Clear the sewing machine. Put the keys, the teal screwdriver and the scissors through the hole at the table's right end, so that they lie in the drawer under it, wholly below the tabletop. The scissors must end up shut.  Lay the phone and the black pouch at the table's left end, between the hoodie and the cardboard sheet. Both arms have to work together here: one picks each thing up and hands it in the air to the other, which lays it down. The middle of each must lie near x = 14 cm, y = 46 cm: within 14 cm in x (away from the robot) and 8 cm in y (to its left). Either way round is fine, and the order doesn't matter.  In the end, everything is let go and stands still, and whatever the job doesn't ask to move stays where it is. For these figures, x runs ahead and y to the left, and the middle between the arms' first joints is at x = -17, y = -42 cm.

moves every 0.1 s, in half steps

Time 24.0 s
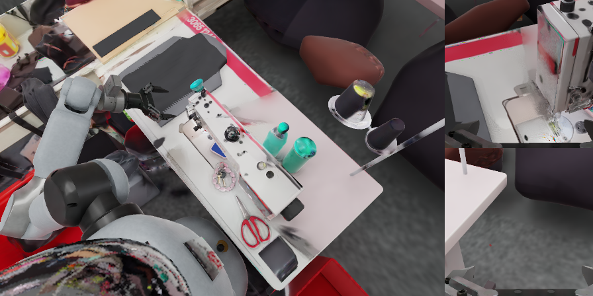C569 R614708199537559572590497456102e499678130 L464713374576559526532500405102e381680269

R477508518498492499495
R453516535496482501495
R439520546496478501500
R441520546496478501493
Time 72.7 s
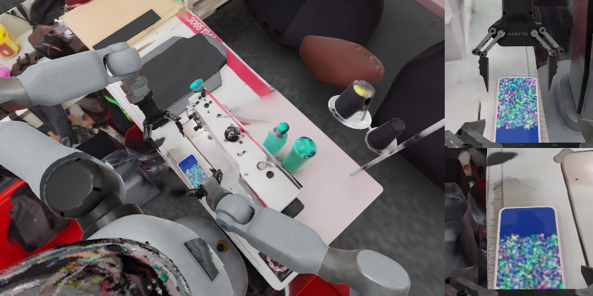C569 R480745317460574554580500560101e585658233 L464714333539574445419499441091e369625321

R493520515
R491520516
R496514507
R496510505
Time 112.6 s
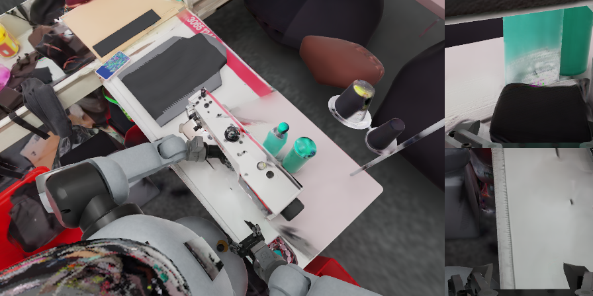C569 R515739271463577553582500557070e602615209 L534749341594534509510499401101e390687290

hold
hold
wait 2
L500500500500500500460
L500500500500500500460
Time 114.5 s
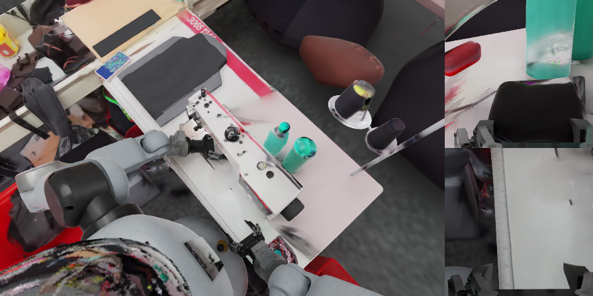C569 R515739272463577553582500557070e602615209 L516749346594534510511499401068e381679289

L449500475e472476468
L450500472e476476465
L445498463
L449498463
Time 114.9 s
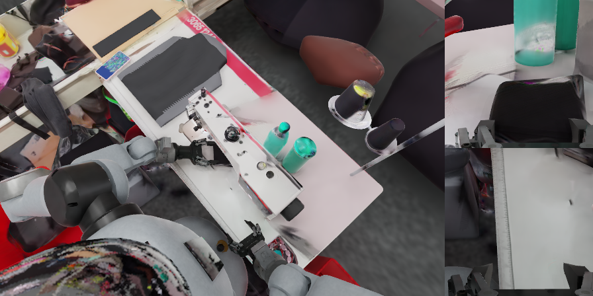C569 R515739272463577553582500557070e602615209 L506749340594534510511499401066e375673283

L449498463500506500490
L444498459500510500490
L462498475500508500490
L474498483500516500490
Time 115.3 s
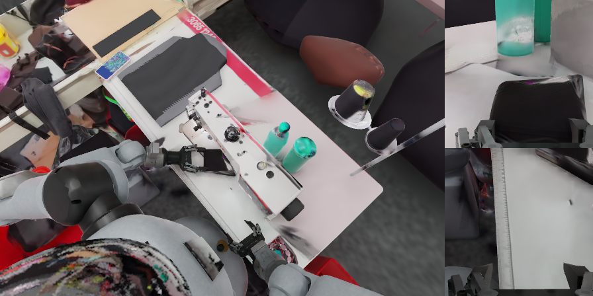C569 R515739272463577553582500557070e602615209 L497749333594534503504498400066e371667281

L473498479500526500490
L470502482502534501490
L474502481500538500490
L479500487500538500490
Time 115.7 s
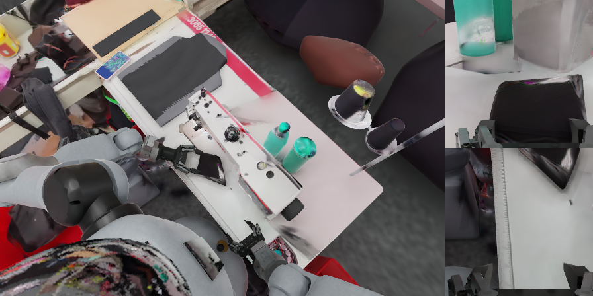C569 R515739272463577553582500557070e602615209 L492749328592534480480498402066e371665293

L479502487502538501490e519508559
L478502484502540501490e523514553
L479502487500540500490
L489500496500522500526
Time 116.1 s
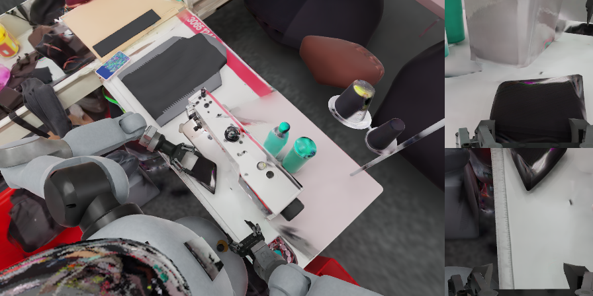C569 R515739272463577553582500557070e602615209 L488749324584534457455499411067e375667303

L497502503500504500526
L499500497501500498522
L499500497501500498507
L498500499
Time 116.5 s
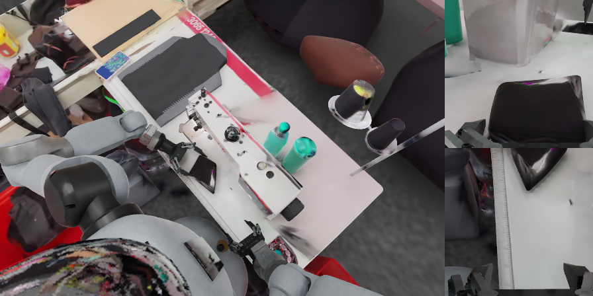C569 R515739272463577553582500557070e602616210 L487749325583534456454499411091e375666304

hold
hold
R482500524498504499500 L488476505
R466498548497506497500 L477452512
R451492562496506499500 L474440515501502503500
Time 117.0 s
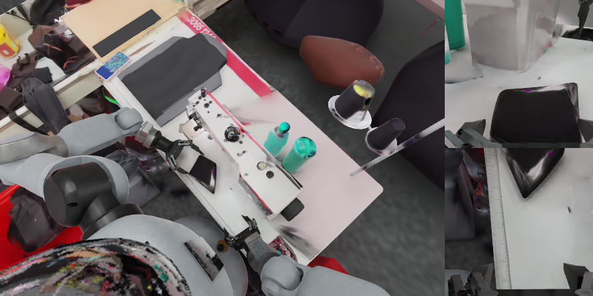C569 R512739277467578552584500554070e601619215 L484744326584534457454499411091e373662304

R451492562496506499506 L476442509504504508500e475456494
R450492564497506497506 L479446506507506511500e475454494
R451492562497506497505e482550545 L481446507509506511500
R450490564498506499500e482558536 L482450505510508514500
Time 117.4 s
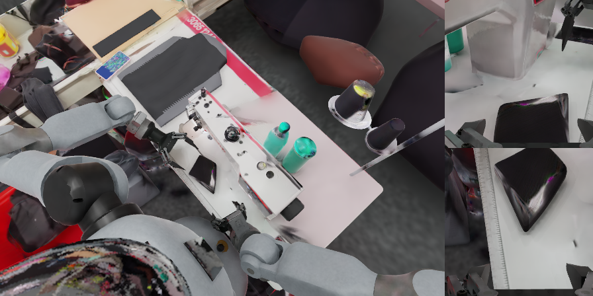C569 R503738289471581551587500549076e597626227 L479734328579542456452498412091e368652304

R453492563498508499500 L484452503512508516500
R454492565496506499500 L485450501513508517500
R453492563496506499506e470560541 L485450501513508517500
R459492563499508497506e472566529 L485454500512510516500
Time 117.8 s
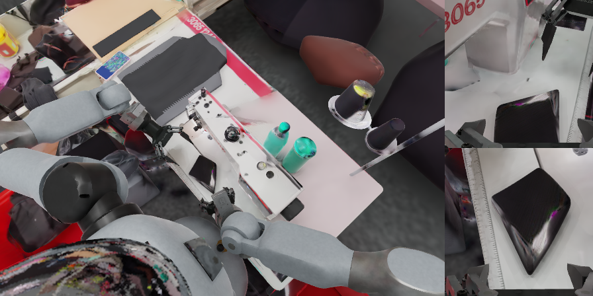C569 R495737302476583550590499544079e591636236 L475725329571556457448499414091e364643303

R461496549496508499500 L490462499508508513500
R468496540 L492470499507506511500
R484496524e487526508 L494482498504504506500e496474507
R495500509e499526491 L494482500504504506500e496472507
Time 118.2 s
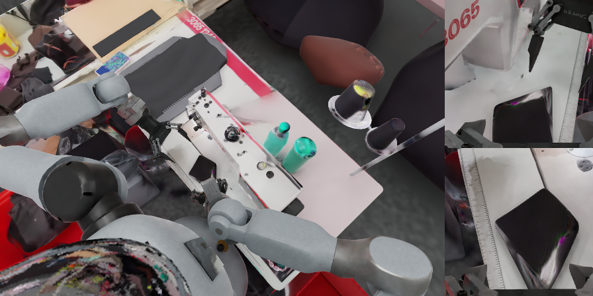C569 R489736308477584549590499543081e587642240 L473720329566562457446499416091e363638303

L492480499506504508500
L494476500506504508500
L494480498504504506500
L494486500504504506500e498476508
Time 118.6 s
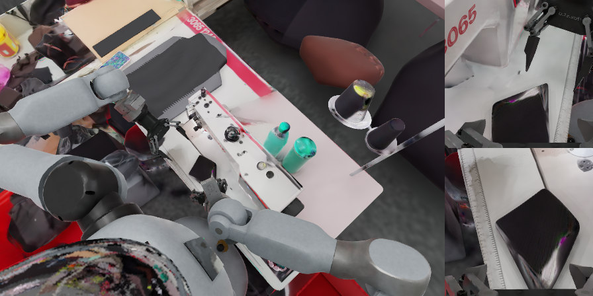C569 R489737308477584550591500542081e587644239 L471717330561567458444499417091e363635303

L496488501503502505500e499474510
L498488499503502505500
L498490499
Re500510494 L498490499503504503500
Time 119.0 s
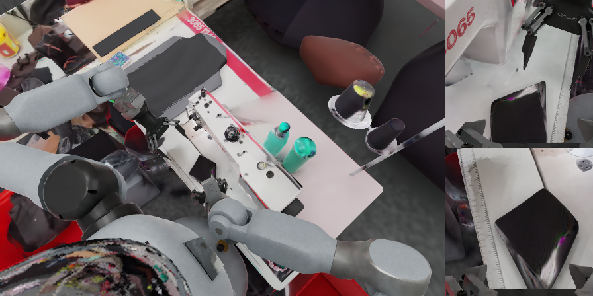C569 R489737308477584550591499542081e587644239 L470715330559569458443499418091e362632304

Re501510492 L496492501e500480506
L498494499e500480506
hold
L503498499
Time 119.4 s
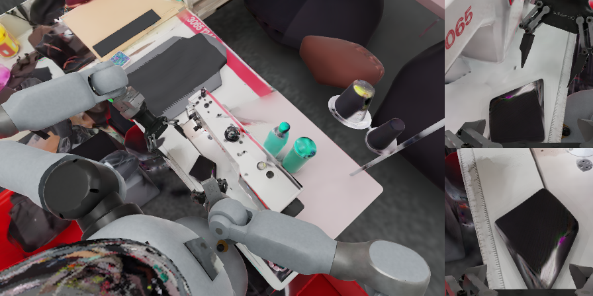C569 R489737308477584550591500542081e587645239 L470714330558570458442499418091e362630305

L504498499
L504498501
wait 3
R507520517500500500505
R513538531500500500505
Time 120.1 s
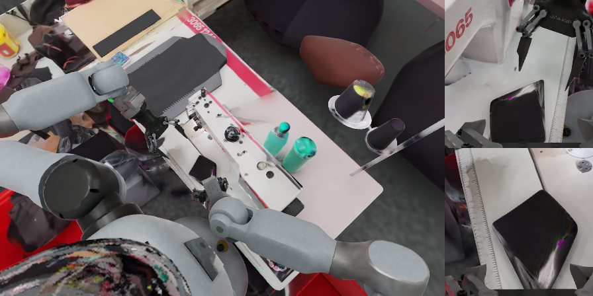C569 R490739310477584550591500543083e587646239 L470714330558570458442499418091e362630305

R514536530
R502530520
R493528517
R489530513
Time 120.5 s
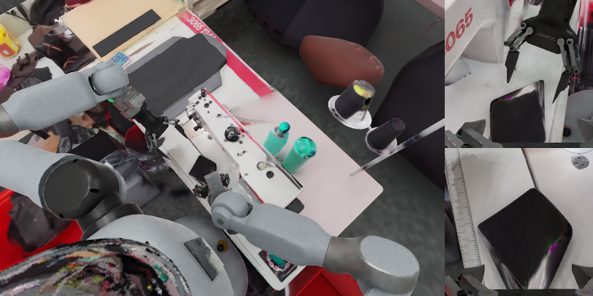C569 R491745315478584550591499542086e585648240 L470714330558570458442499418091e362630305

R492524512e489526501
R493520508e490526497
R494510504
R496508505
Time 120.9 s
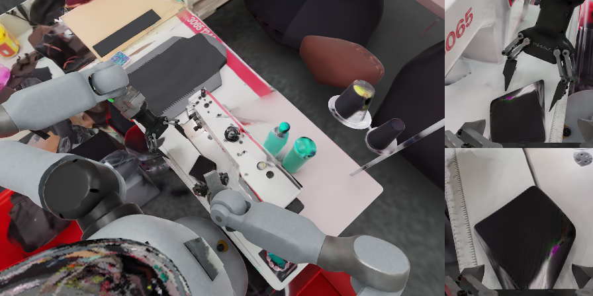C569 R490748316478584550591499542086e583652241 L470714330558570458442499418091e362630305

R494508506
R492510504
R494510504
R492510504
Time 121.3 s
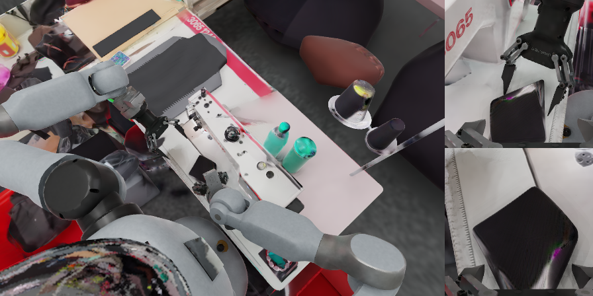C569 R490750318478584550591499542086e582653241 L470714330558570458442499418091e362630305

R494510504e495516496
R496506501e496516494
R496502499
hold
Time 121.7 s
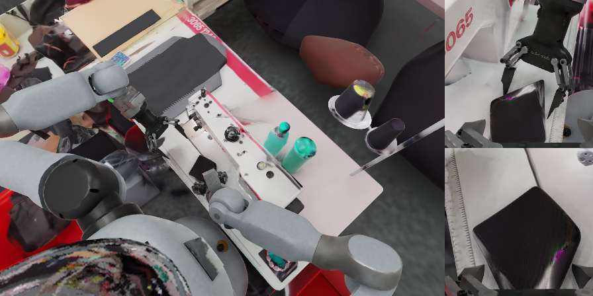C569 R489751318477584550591499542086e582655241 L470714330558570458442499418091e362630305

hold
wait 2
R498500499500500500460
R500500500500500500460
R500500500500500500460
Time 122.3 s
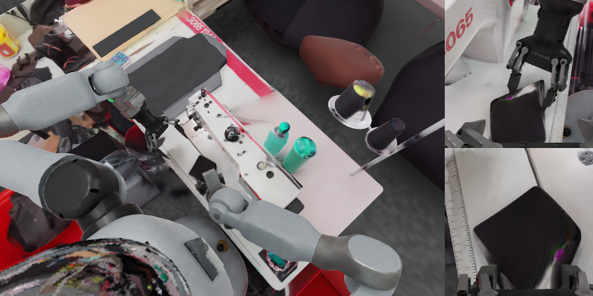C569 R489751318477584550591499542053e582655241 L470714330558570458442499418091e362630305

R500500500500500500462
R500500500500500500474
R500500500500500500476
R500500500500500500476
R500500500500500500476
R496472499
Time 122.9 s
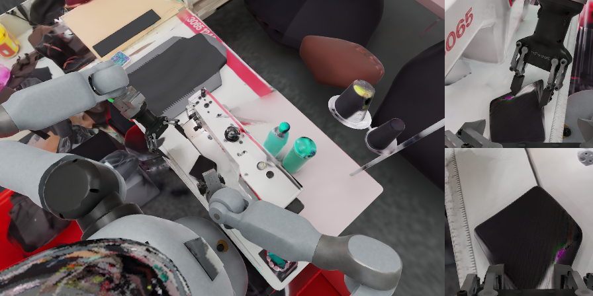C569 R489750318478584549591499542045e582654241 L470714330558570458442499418091e362630305

R493446496
R480418498501492503490
R473408493501488503490
R472398497502486501490
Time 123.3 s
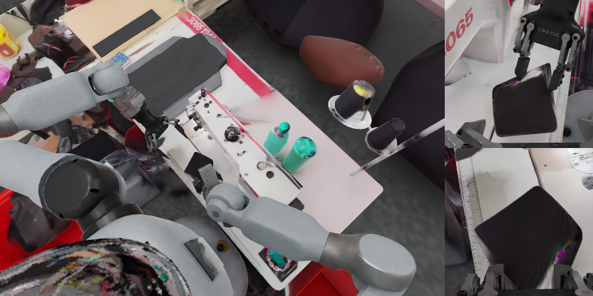C569 R486736316475584547589500546045e584648242 L470714330558570458442499418091e362630305

R468398494503484499490e505418531
R479434500503490499490e500438525
R491474501
hold
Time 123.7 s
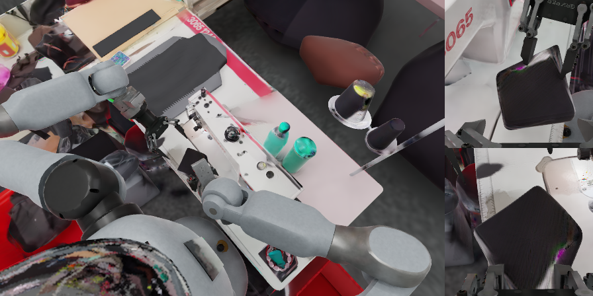C569 R482725316473584547586500551045e584639246 L470714330558570458442499418091e362630305

hold
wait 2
L516518488501494503505
L529532480501490503505
L526528472498492499500
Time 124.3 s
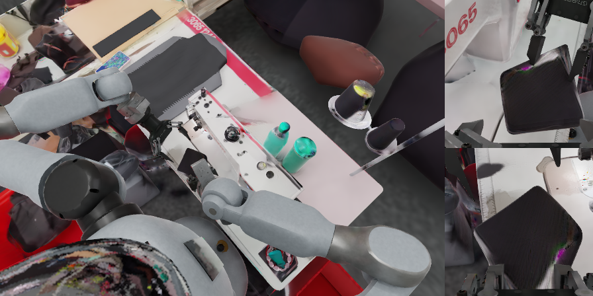C569 R482725316473584547586500551045e584639246 L474718328559570461446499416095e362630305

L519524479
L518524485
L518522485
L512514489
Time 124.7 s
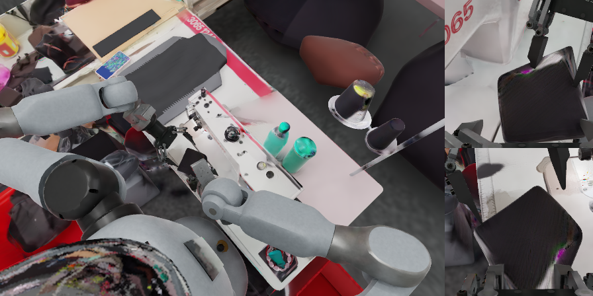C569 R482725316473584547586499551045e584639246 L477722326560570462447499415095e363630307

L507512490
L509512492
L507510492
L506508494
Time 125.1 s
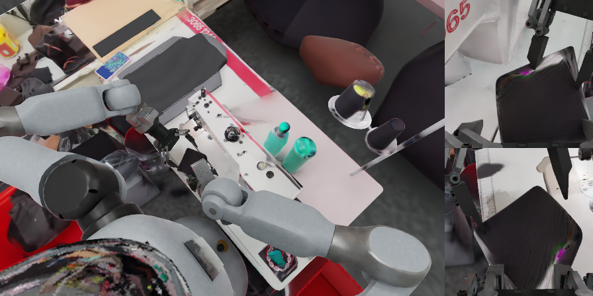C569 R482725316473584547586499551045e584639246 L479724324560570462447499415095e364630309

L506510494
L506510494
L506510494
L504506495
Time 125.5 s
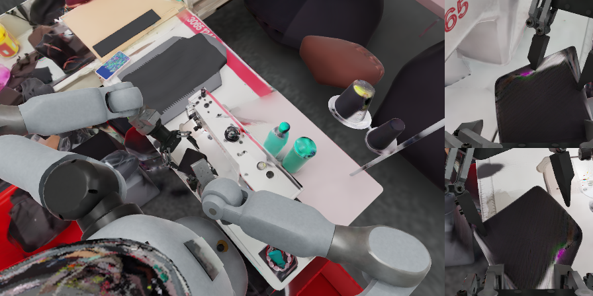C569 R482725316473584547586499551045e584639246 L480725324560570462447499415095e365631311

L501504496499498502460
L501502498499498502460
L499502497500500500460
R494500498 L500502500502500501473
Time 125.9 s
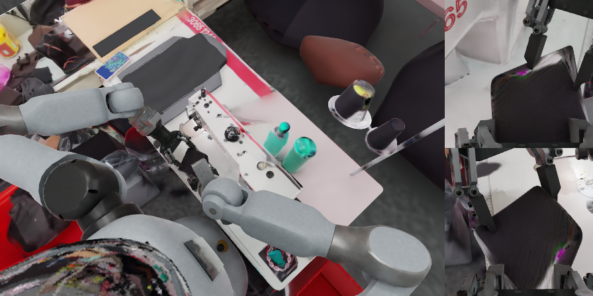C569 R483725316473584547586499551045e584639246 L480725323560570462447499415067e365631311

R494500498 L500500500502500501474
R496500499 L500500500500500500474
R496498499 L500500500500500500474
R496498499
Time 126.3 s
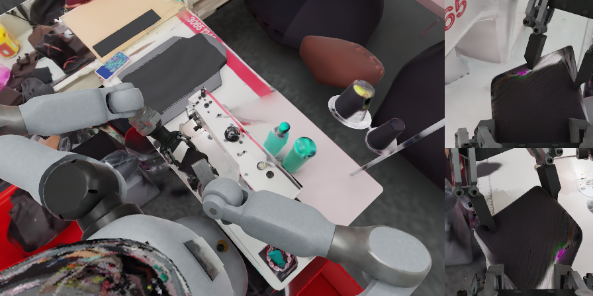C569 R483725316473584547586499551045e584639246 L480725323560570462447499415067e365631311

hold
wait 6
R496498499499500502523
R496498499499500502523
R498498499499500502519
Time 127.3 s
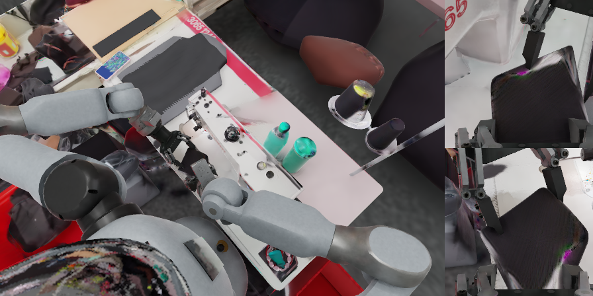C569 R481725316471584546586501552064e584639246 L480725323560570462448499415067e365631311

R508502502501502498506
R508504502
R506504502
R504502501
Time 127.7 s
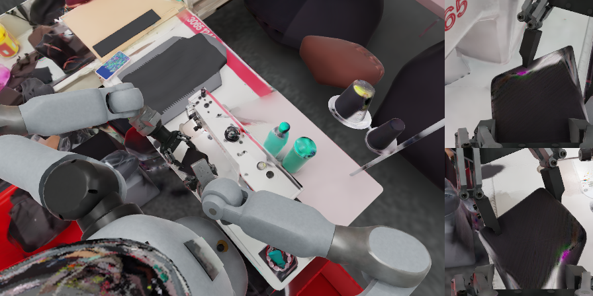C569 R482725316472584547586500551066e585639245 L480725323560570462448499415067e364631310

R512484487 L476498517
R521468475 L451494535
R524454470e524436483 L436496549
R515468480e514436496 L458498533
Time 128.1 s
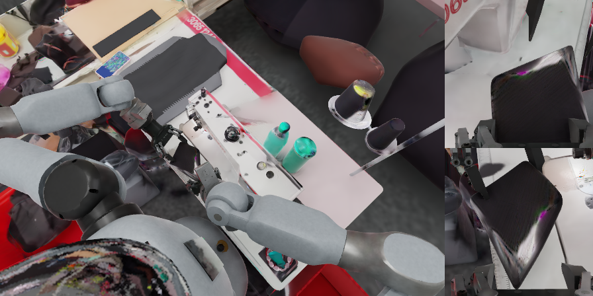C569 R485719312472584547586501551066e588633242 L472724329560571462447499415067e363630307

R520478477504496499500 L459496535
R524482464 L451492541
R531478455502496501500e528450459 L441492555
R517482472e516450478 L461496538
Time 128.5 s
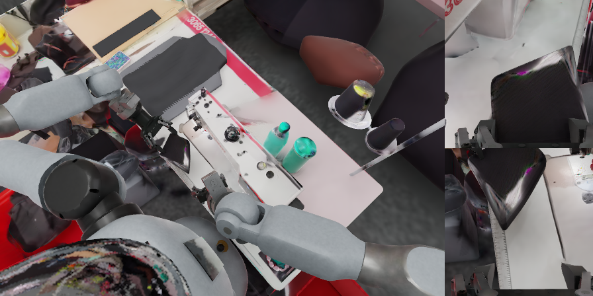C569 R489715305470583547585500553066e593625236 L463723337560571462447499415067e362630305

R524490470504494499500 L461494538
R529494457506492502500 L453490542500496500490
R536496446503494503500 L444490558
R522498465e513462466 L463494537e501482509
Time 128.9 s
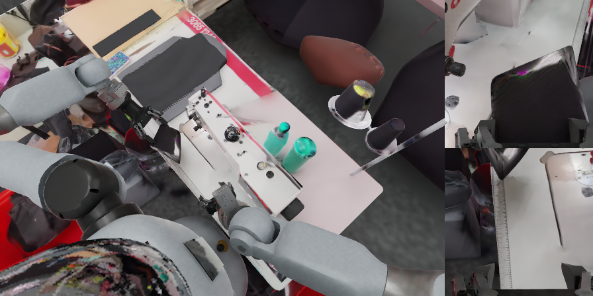C569 R494714298467581548582500557066e597620228 L455721345560571463448499415067e362629305

R509500486e499462497 L464496539500492500490e501480509
L458494545498488499490
L452494552499486502490
L455494557499480502490
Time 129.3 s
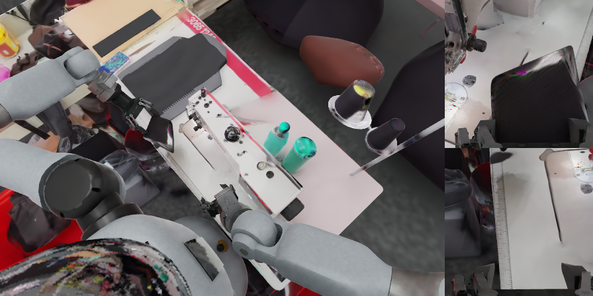C569 R495714297467581548582500557066e597615228 L448719353563570467455499411067e362627305

L456494559500472500490
Re496482507 L464498547500476500490
Re496482507 L468496548500474500490e496494486
L466492561500468500490e495496484
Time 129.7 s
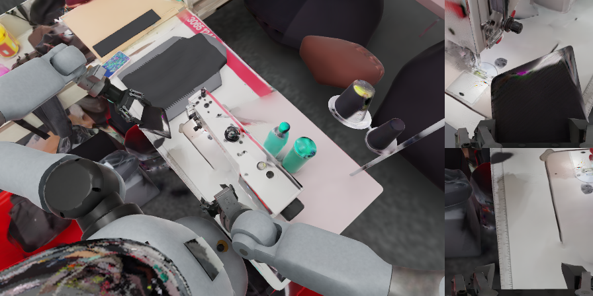C569 R495714297467581548582500557066e596614228 L441718364568570479471499404067e361627302

L466498546500474500490
L466498546500474500490
L465494556500468500490
L468496547500474500490
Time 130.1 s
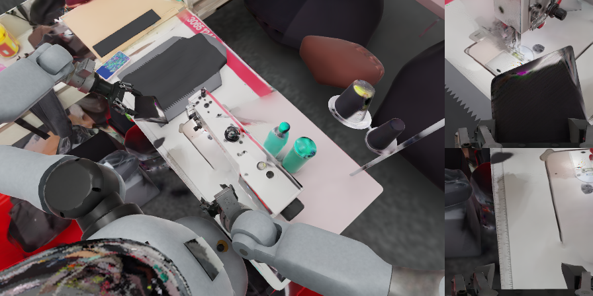C569 R495714297467581548582500557066e596614228 L435718373570571492490499400067e360627299

L470496547500474500490
L467494559501468498490
L469496545501474498490
L469496545500474500490
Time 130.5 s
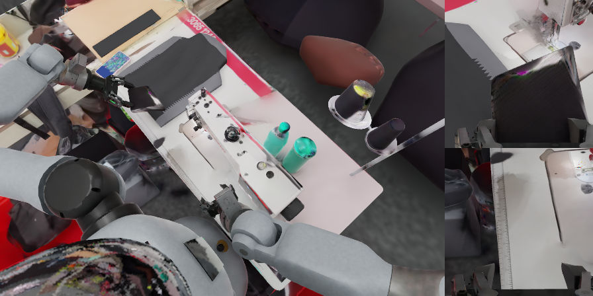C569 R495714297467581548582500557066e596614228 L429717383571571505509499400067e360629297

L465494558500468500490
L471494545500476500490
L473498546500476500490e501520492
L474498563501470498490e503524497
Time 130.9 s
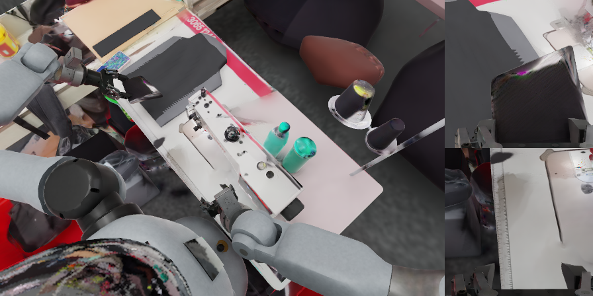C569 R495714297467581548582500557066e596613228 L424717393568571518527499404067e360631296

L474498555501474498490
L479502554500478500490
L481506565500476500490
L483506568500476500490
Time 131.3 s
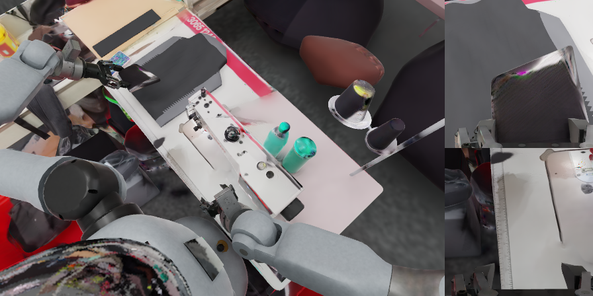C569 R495714297467581548582500557066e596613228 L420717406564571530543499410067e361633298

L483508568500476500490
L486508571501476498490
L487510574501478498490
L489508547500486500490
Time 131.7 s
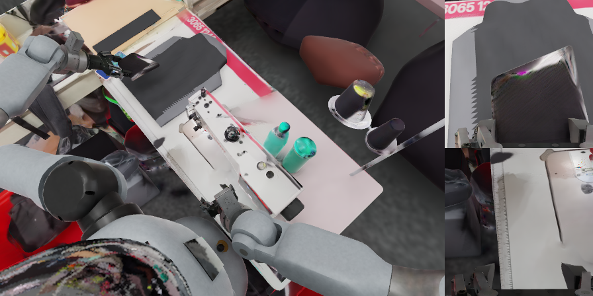C569 R495714297467581548582500557066e596613228 L417719419559570540556499417067e363636304

L489508547500484500490
L487510561498480499490
L489508574498478499490
L491506549500484500490e514520523
